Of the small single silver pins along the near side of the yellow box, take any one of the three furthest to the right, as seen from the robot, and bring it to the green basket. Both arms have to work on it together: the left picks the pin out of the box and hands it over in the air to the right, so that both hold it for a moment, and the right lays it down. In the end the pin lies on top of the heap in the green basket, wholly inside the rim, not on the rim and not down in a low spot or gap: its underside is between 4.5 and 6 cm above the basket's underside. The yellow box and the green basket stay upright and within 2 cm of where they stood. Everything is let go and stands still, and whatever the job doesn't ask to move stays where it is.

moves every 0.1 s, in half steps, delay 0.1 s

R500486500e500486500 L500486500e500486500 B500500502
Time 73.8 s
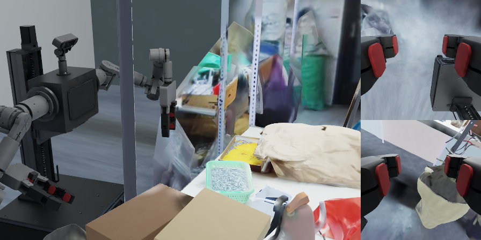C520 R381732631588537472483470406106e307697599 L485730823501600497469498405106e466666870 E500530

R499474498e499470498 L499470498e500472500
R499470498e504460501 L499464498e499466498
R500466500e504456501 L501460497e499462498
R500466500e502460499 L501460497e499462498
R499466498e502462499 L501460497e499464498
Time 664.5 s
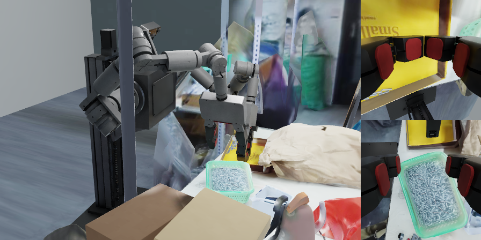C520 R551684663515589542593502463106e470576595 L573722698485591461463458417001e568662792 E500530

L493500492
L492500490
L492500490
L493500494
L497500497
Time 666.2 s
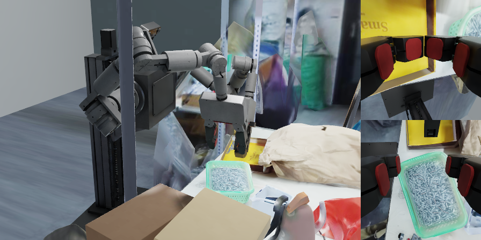C520 R551684663515589542593502463106e470576595 L571714696484591461463458417001e569658789 E500530

hold
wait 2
L500488500493508494500
L500476500484518485500
L500482500487514488500
L501486502485512489500
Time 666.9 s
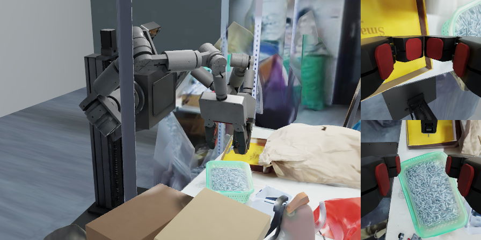C520 R551684663515589542593502463106e469576595 L571710696487589456453455424001e569660792 E500530

L500480500479518484500
L501480502478522482500
L501482502478522482500
L501484502478522481500
L501486502478520481500
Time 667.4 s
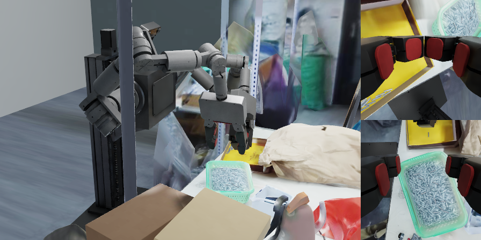C520 R551684663515589542593502463106e469576595 L571705696491580441433451444001e567669803 E500530

L500490500476520481500
L501492502477522483500
L501496502478522482500
L500494500478522481500
L499496503478522481500
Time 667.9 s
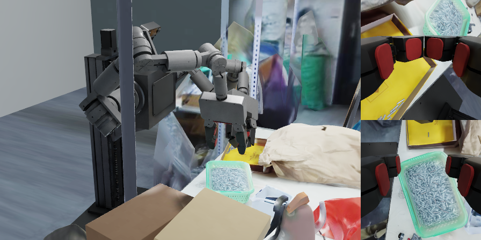C520 R551684663515589542593502463106e469576595 L571703696490569428417455467001e562679814 E500530

L501498502477520483500
L501500502477520483540
L501502502478522482540
L499504503478522482540
L499506503476522481540
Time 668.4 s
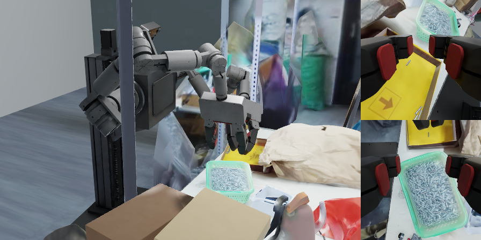C520 R551684663515589542593502463106e469576595 L572702696486555418406466494037e553688823 E500530

L499512503476520481540
L501514502477520483535
L501516502482520486539
L501514502484516487514
L499512503485514489500
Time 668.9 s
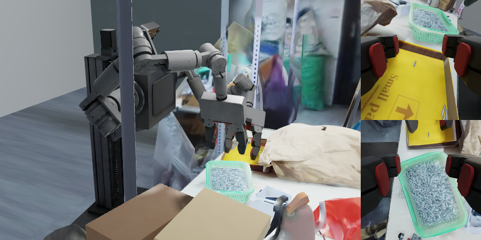C520 R551684663515589542593502463106e469576595 L572706697478542412403483516106e546693827 E500530

L498506501492508495500
L498506501492506497500
L501508502491508493500
L501510502491508493500
L500510500493508494500
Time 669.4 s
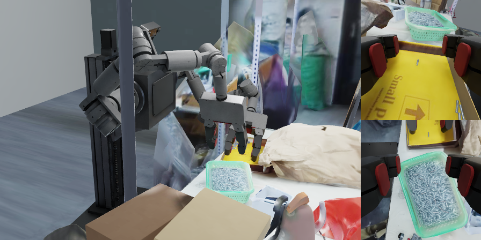C520 R551684663515589542593502463106e469576595 L572709697472535410404492526106e545694826 E500530

L500508500493506494500
L501506502493506494500
L501506502494504496500
L498508501495504498500
L500504500495504498500
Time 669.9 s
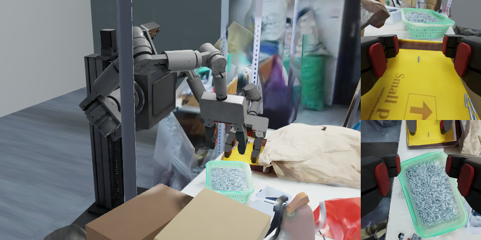C520 R551684663515589542593502463106e469576595 L572711697469531410405498531106e545694824 E500530

L500504500497504497500
L500504500497504497500
L501504502
L500504500497504497500
L500504500497504497500
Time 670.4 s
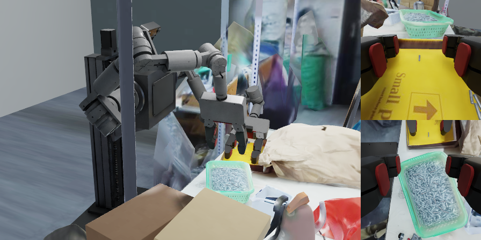C520 R551684663515589542593502463106e469576595 L572713698467530410406501534106e546693823 E500530

L500504500497504497500
L501504502497502497500
L501504502497502497500
L500504500497504497500
L500506500497504497500
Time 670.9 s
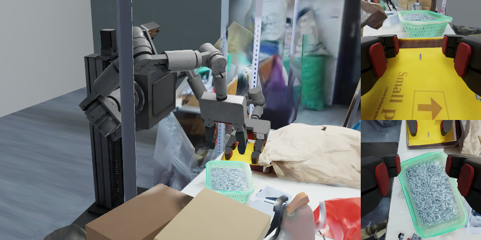C520 R551684663515589542593502463106e469576595 L572714698465528411407504537106e547693822 E500530

hold
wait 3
L498500501
L498502501
L500504500
hold
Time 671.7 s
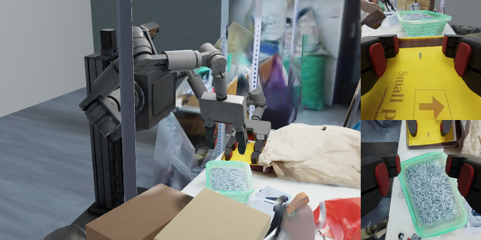C520 R551684663515589542593502463106e469576595 L572714698465527410408505538106e548692822 E500530

hold
hold
hold
L500502500
L500504500
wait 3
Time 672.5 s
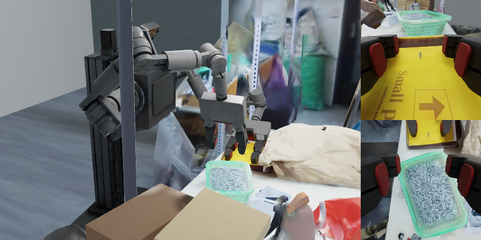C520 R551684663515589542593502463106e469576595 L572715698465527410408506538106e548692822 E500530

hold
L500502500
L500504500
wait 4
L500502500
L500504500
hold
hold
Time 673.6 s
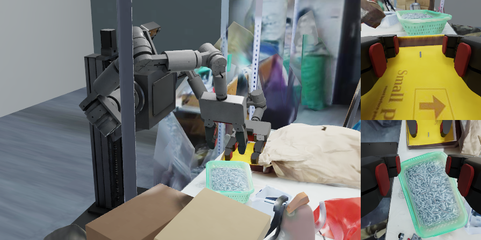C520 R551684663515589542593502463106e469576595 L572715698465527410408506538106e548692821 E500530

hold
hold
L500502500
L500504500
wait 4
L500502500
L500504500
hold
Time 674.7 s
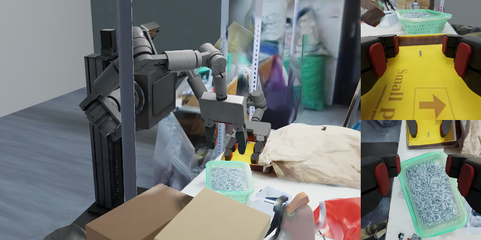C520 R551684663515589542593502463106e469576595 L572716698465527410408506538106e548693821 E500530

hold
hold
hold
hold
L500502500
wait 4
L500498500501500502500
L501494497501498504500
L499496498
hold
hold
hold
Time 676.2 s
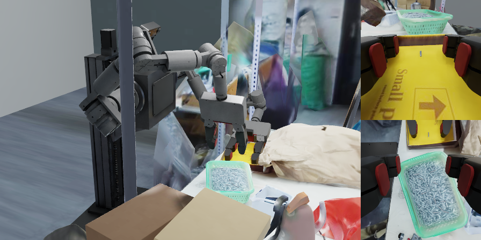C520 R551684663515589542593502463106e469576595 L573716698465527410407505537106e547693821 E500530

hold
L500502500500500500460
L500506500500500500460
L500508500500500500460
L500506500500500500460
